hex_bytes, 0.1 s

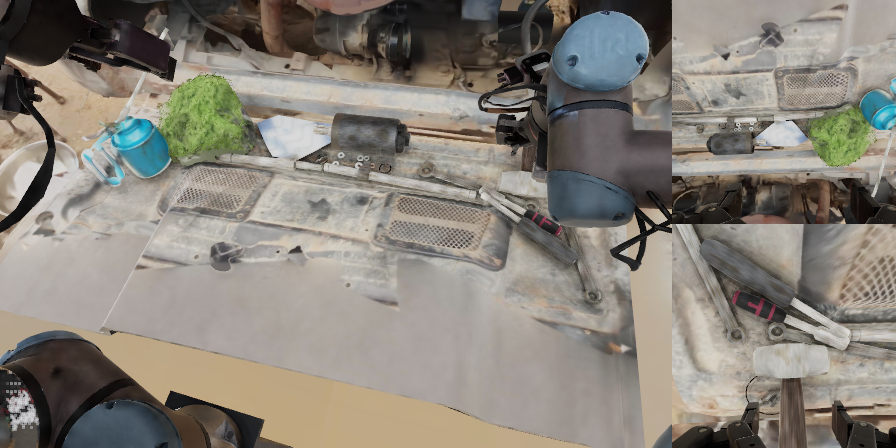R 231 638 439, 9 94 31, -96 0 29, 62. L -263 342 383, 14 88 44, -95 0 30, 87. Camera 787, -12 88 46, 99 13 0

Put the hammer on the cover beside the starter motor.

8067FB8447FD7FF7F54E180080080080080080000E
